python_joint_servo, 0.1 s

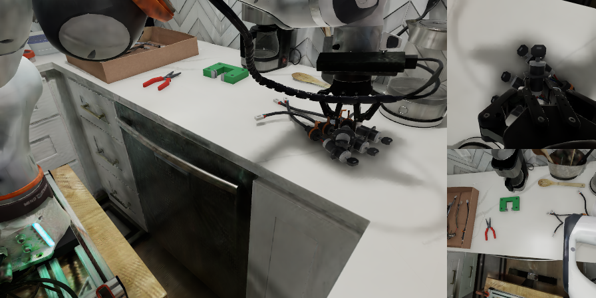R joints 113 -47 -124 -80 -51 103 -27, 603 -379 49, -13 -18 -97, -37 92 -13, 27. Camera 37 -607 392, 54 61 -58, 75 -67 -2
arm.servo_j([1.980, -0.823, -2.167, -1.395, -0.886, 1.795, -0.465])
arm.gripper.move(0.027)

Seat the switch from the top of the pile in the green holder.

arm.servo_j([1.979, -0.818, -2.155, -1.375, -0.875, 1.771, -0.477])
arm.gripper.move(0.000)
